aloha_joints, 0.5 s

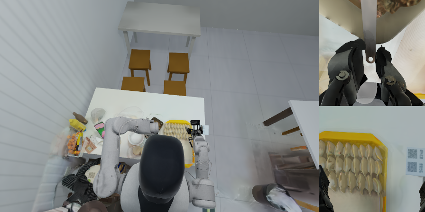R joints -88 -73 92 -126 -74 1 65, 461 -258 217, 81 9 -58, 13 -99 3, 120. L joints -20 -84 51 -88 -94 39 -10, 375 74 84, 0 0 -100, 18 -98 0, 11. Camera 30 -1 1364, 46 3 -89, 10 -99 2
[-0.351, -1.469, 0.888, -1.544, -1.640, 0.675, -0.178, 0.10, -1.537, -1.281, 1.599, -2.203, -1.299, 0.015, 1.127, 1.00]

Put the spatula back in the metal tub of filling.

[-0.349, -1.498, 0.923, -1.527, -1.659, 0.641, -0.184, 0.25, -1.537, -1.281, 1.599, -2.203, -1.299, 0.015, 1.127, 1.00]
